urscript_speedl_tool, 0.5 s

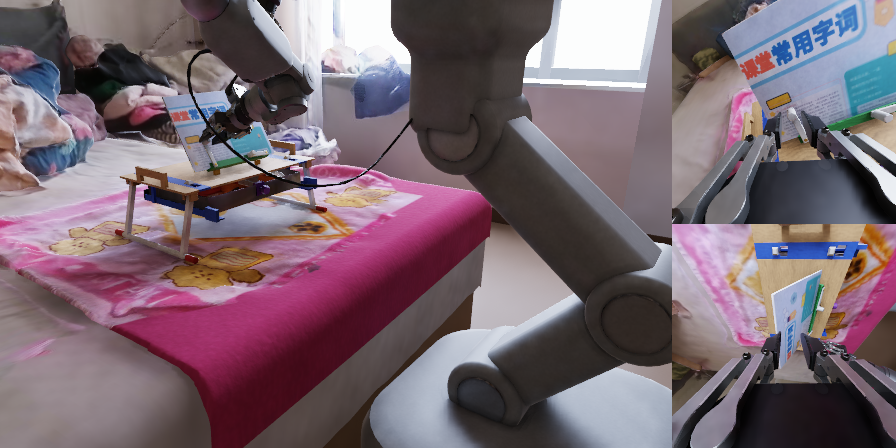R -231 74 1418, -33 91 -24, 79 13 -60, 30. L -297 229 1232, -69 50 52, 70 29 66, 27. Camera 466, 0 33 94, 100 0 0

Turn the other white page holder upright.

speedl(in_tool([0.000, 0.000, 0.000, 0.00, 0.00, 0.00]), a=5) # right
rq_move(177) # right
speedl(in_tool([-0.001, 0.002, -0.056, 0.00, 0.01, -0.02]), a=5) # left
rq_move(184) # left
